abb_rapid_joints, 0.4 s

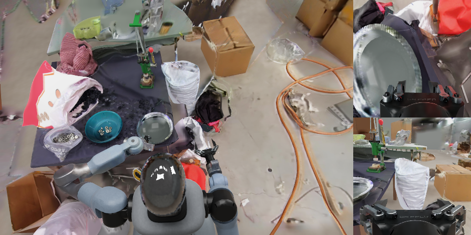R joints -97 79 35 128 9 -13 -5, 428 -215 136, 96 14 -24, 15 -99 3, 103. L joints 10 -37 42 -114 25 39 54, 479 136 40, 46 -16 -87, -82 31 -49, 49. Camera -143 -44 1360, 52 -1 -85, -5 -100 -2
T_ROB_R: MoveAbsJ [-97.0,78.7,34.7,128.5,9.1,-13.2,-5.0], vmax, fine, tool0;
T_ROB_R: g_MoveTo 103.4;
T_ROB_L: MoveAbsJ [10.1,-36.7,42.2,-114.0,25.1,38.8,53.9], vmax, fine, tool0;
T_ROB_L: g_MoveTo 48.7;

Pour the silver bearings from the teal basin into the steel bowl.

T_ROB_L: MoveAbsJ [10.6,-36.9,41.7,-113.7,25.5,38.7,53.9], vmax, fine, tool0;
T_ROB_L: g_MoveTo 49.1;
